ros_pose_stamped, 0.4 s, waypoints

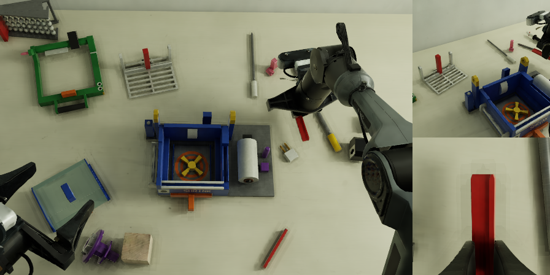R 439 -227 45, 11 1 -99, 20 -98 1, 14. L 179 190 275, 82 -49 -31, -51 -86 -1, 99. Camera 3 2 849, 42 -3 -91, 0 -100 4
right_pose: {position: {x: 0.4394, y: -0.2266, z: 0.0452}, orientation: {x: -0.993, y: -0.100, z: -0.056, w: 0.001}}
right_gripper: {position: 0.0144}
left_pose: {position: {x: 0.1794, y: 0.1897, z: 0.2747}, orientation: {x: 0.781, y: -0.218, z: 0.565, w: 0.154}}
left_gripper: {position: 0.0986}

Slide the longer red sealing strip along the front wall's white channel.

right_pose: {position: {x: 0.4422, y: -0.2257, z: 0.0591}, orientation: {x: -0.993, y: -0.100, z: -0.062, w: 0.001}}
right_gripper: {position: 0.0000}
left_gripper: {position: 0.0998}
